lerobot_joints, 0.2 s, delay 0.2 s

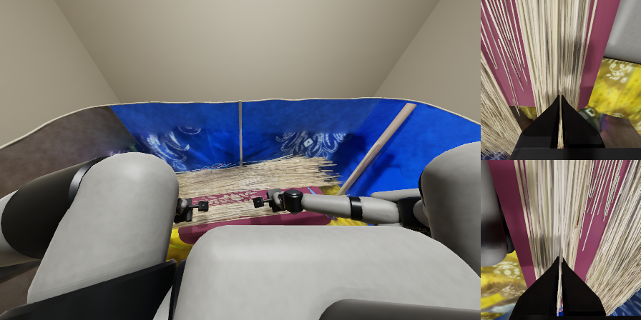R joints -26 45 -76 -111 -31 51 -36, 382 -105 42, 24 4 -97, 96 16 25, 3. L joints -14 76 -57 -117 -10 37 -35, 317 309 33, 3 1 -100, -98 -17 -3, 2. Torso joints 240. Base. Camera 63 58 697, 69 0 -72, 0 -100 0
{"right_j1.pos": -25.9, "right_j2.pos": 45.4, "right_j3.pos": -75.6, "right_j4.pos": -111.4, "right_j5.pos": -30.9, "right_j6.pos": 51.3, "right_j7.pos": -36.0, "right_grip.pos": 3, "left_j1.pos": -14.2, "left_j2.pos": 75.9, "left_j3.pos": -56.6, "left_j4.pos": -116.6, "left_j5.pos": -10.4, "left_j6.pos": 36.9, "left_j7.pos": -34.6, "left_grip.pos": 3, "t1.pos": 240.0, "forward.pos": 0.0, "left.pos": 0.0, "turn_left.pos": 0.0}

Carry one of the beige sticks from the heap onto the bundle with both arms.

{"right_j1.pos": -25.4, "right_j2.pos": 44.9, "right_j3.pos": -75.4, "right_j4.pos": -110.1, "right_j5.pos": -31.4, "right_j6.pos": 50.5, "right_j7.pos": -35.3, "right_grip.pos": 0, "left_j1.pos": -13.9, "left_j2.pos": 75.3, "left_j3.pos": -56.5, "left_j4.pos": -116.2, "left_j5.pos": -10.9, "left_j6.pos": 37.0, "left_j7.pos": -33.9, "left_grip.pos": 0, "t1.pos": 240.0, "forward.pos": -0.2, "left.pos": 0.0, "turn_left.pos": 0.0}
